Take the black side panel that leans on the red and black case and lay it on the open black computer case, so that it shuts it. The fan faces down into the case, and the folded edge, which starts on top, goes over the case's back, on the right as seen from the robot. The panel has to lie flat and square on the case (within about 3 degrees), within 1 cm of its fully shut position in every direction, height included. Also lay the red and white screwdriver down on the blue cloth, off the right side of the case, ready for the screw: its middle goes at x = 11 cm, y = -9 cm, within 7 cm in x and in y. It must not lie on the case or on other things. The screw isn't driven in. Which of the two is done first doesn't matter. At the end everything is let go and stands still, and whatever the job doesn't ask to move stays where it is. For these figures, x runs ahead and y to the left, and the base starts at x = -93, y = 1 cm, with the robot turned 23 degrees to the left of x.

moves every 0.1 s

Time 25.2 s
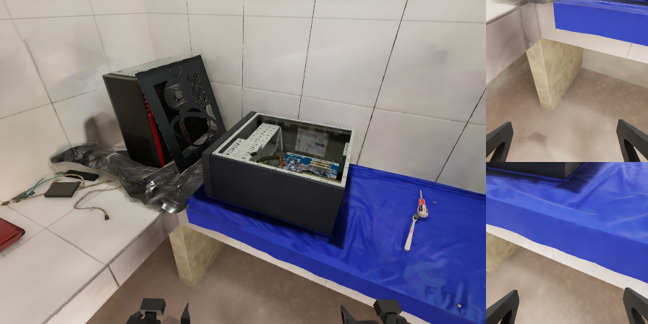C533 R575658328497538593600502502089e571645170 L455655327501536593600501498089e459644168 E500533

R500493500e500493500 L500493500e500493500 E501501
R499487499e500486499 L501486500e499486500
R499481499e500480499 L501479500e499480500
R499478500e500477500 L501477500e499477499
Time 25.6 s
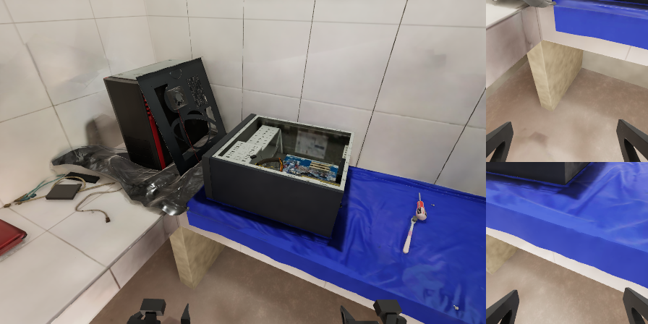C534 R574659326498538593600502501089e568645167 L454656325502536593600501497089e457645166 E500533

R499477500e500477500 L501477499e499477499
R500477500e500477500 L501476499e499477499
R500477500e500477500 L501477500e500477500
R499477500e499477500 L501476500e500477500
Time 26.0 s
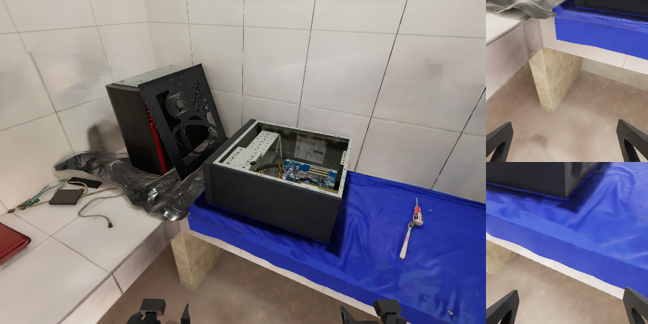C534 R575666324499538593600502500089e568652166 L455663325502536593600501497089e457652166 E500533

R499477500e500477500 L501476500e499477500
R500478500e500477500 L501476500e499477500
R500477500e500477500 L501476500e499477500
R499478499e500477500 L501476500e499477500
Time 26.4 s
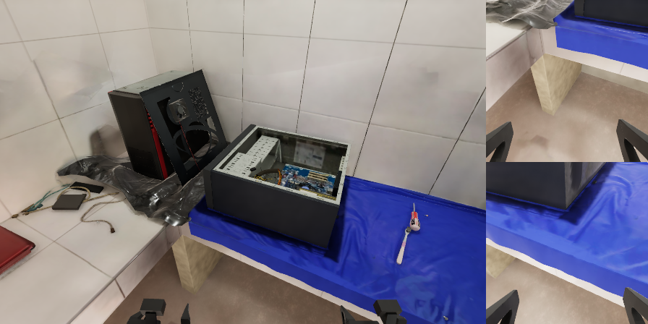C533 R572659330497538593600502502089e568646172 L453657329501536593600501499089e457646170 E500533

R499478499e500477500 L501477500e500477499
R500477500e500477500 L501477500e500477500
R500482500e500483500 L501482500e500482499
R499489500e499490500 L500489499e500489499
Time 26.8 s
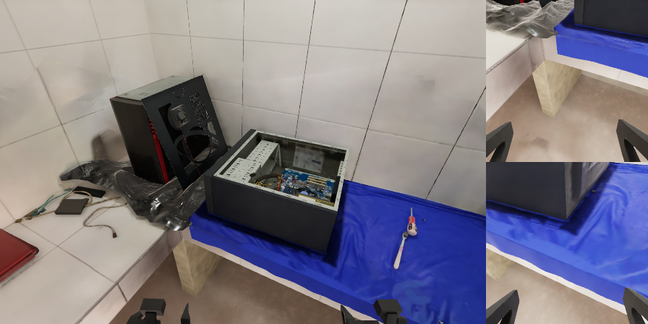C534 R571658327499537593600502501089e565646168 L452656327502536593600501497089e454645168 E500533

R499496500e500495500 L500495499e500495499
Re500497500 Le500496500
Re500497500 Le500497500
Re500497500 Le500497500
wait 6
R511497510498501500500 L488490499504498499493
R522496520496502500500 L475481497507496499493
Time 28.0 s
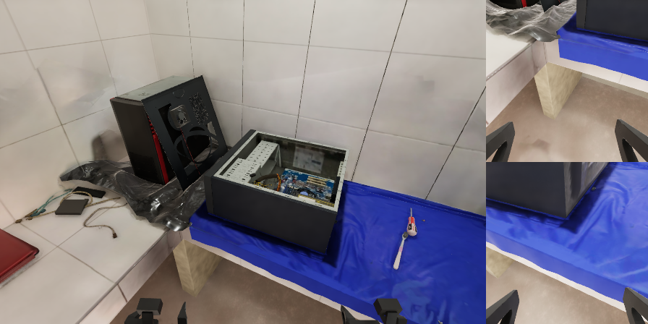C534 R571660329498539592600503501089e565646170 L450656329502535594600501498086e454646169 E500533

R530492528496502499500 L468477495509495499500
R518490521 L484486496505498499500
R516491519498501500493 L485487496505498499492
R521494522496501501493 L478481496508497498492
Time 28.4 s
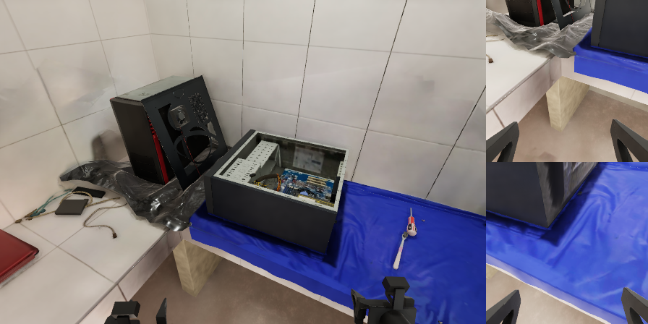C534 R580657337501543590600502498087e569651182 L440649328497526597600501503079e453645167 E500533

R528495526495502500500e519507535 L469477495509496498495e494495494
R519490521e517504525 L482487496505498499500e492496496
R518489520499501499500 L484486497505498499491
R522493522496502500500 L478481497508497499491
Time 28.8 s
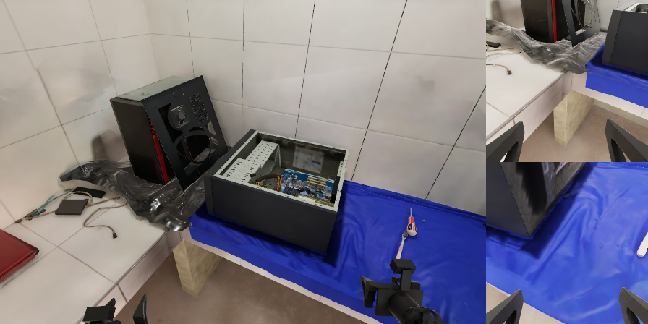C534 R590657346503549587600502496082e575653194 L429641326492515599600497508067e452644166 E500533

R528496525495502500500 L469476495510495499500
R519489520 L482486496505497499500
R518489520498501500493 L485487497505498499492e495497498
R522493522496502500493 L478481497508497498492e494498499
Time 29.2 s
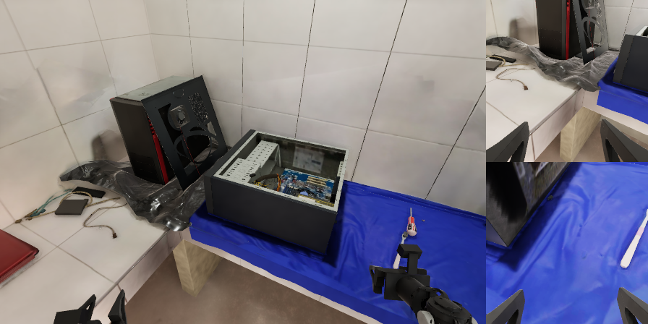C534 R598655353505553585600501494080e579655203 L421636325488507599599495512061e451644165 E500533

R526496526495502500500e523497535 L470477495509496499500
R520489520e522496524 L481485497505498500500
R521489519498501499500 L484486498505498499492
R523493522496502500500 L478481497508497498492
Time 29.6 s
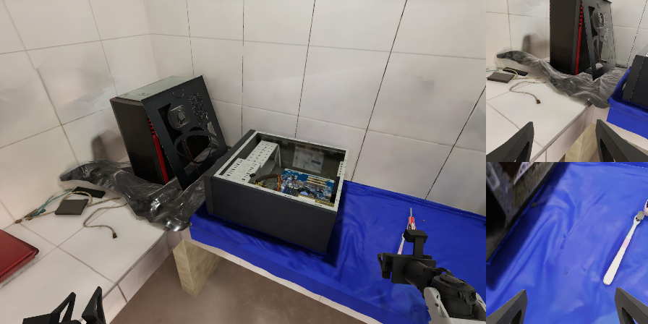C534 R606653361507556582600501491075e586654213 L412629323484498599598492516053e450644165 E500533

R527497526494502500500 L468477496510495499500
R519490520e536489519 L481485499506497499500
R525488520498501498493e551482518 L484486499506498499492e494500504
R529492523496502499493 L478481497508497498492e493500505
